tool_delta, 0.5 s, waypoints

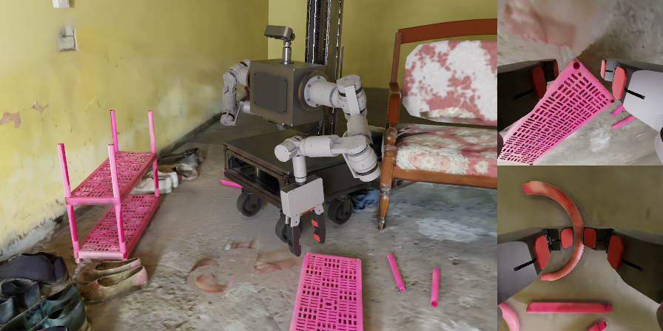R 282 1013 2556, 25 97 6, 26 -1 -97, 3. L 244 926 1579, 14 99 5, 85 -15 50, 106. Camera 1042, 0 34 94, 100 0 0

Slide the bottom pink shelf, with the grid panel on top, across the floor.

R501501499500500500585 L500500500500500500499
